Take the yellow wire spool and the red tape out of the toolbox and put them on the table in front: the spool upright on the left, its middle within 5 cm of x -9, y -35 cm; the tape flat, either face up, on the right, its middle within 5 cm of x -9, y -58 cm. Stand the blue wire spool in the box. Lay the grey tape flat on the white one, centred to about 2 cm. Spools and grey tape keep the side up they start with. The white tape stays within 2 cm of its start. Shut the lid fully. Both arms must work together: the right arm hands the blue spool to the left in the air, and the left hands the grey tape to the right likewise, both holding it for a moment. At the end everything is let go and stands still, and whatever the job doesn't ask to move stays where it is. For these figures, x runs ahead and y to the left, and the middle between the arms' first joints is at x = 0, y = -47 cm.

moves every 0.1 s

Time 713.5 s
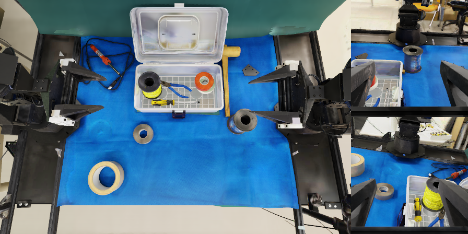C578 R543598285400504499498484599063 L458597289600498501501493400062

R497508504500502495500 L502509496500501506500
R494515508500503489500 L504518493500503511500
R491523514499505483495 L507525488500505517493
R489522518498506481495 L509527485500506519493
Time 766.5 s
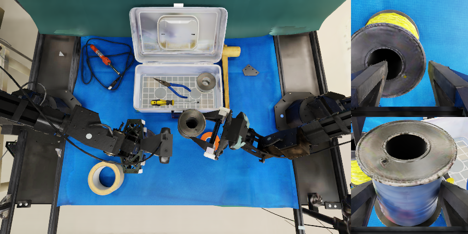C578 R510636275410529533535499594059 L473649259512599499501499400037

L512449504
L521435507499500496500
L532432514499500496500
L538435520499500496500
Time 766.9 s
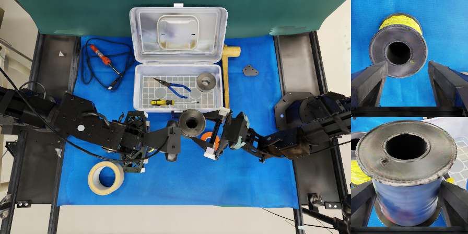C578 R510636275410529533535499594059 L479632262511599500501500400037

L545444525500499497500
L549453528
L547466527
L544475525
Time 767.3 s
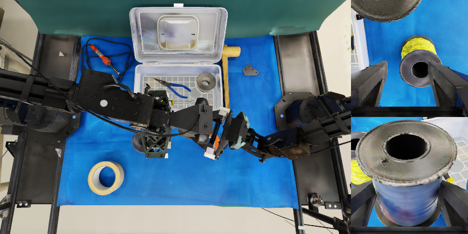C578 R510636275410529533535499594059 L492621270511599501501501400037

L539480521
L528484514
L524485512499501497500
L522486511500501497500
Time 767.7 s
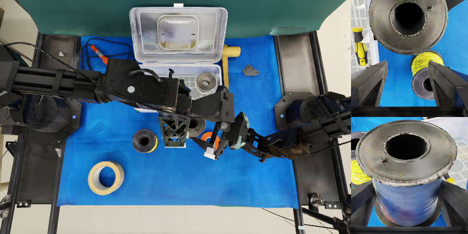C578 R510636275410529533535499594059 L503619276510600501501501400037

L522486512500500496500
L519487511500500496500
L516486509499500496500
L513487508499500496500
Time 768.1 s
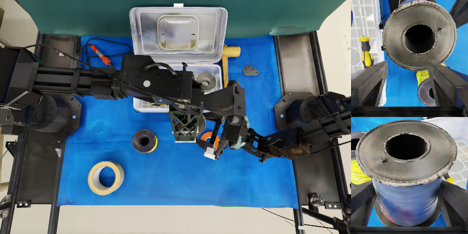C578 R510636275410529533535499594059 L507619279509600501501501400037

L512486507499500496500
L511485506499500496500
L511486506500501496500
L511486507500501496500
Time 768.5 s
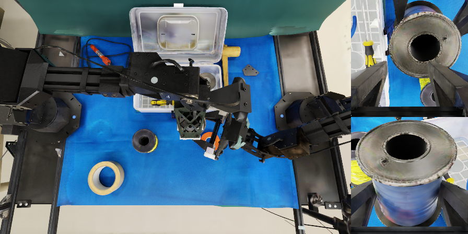C578 R510636275410529533535499594059 L510619281509600501501501400037

L508486505500500496500
L506486504499500496500
L505486503499500496500
L504486503500500496500
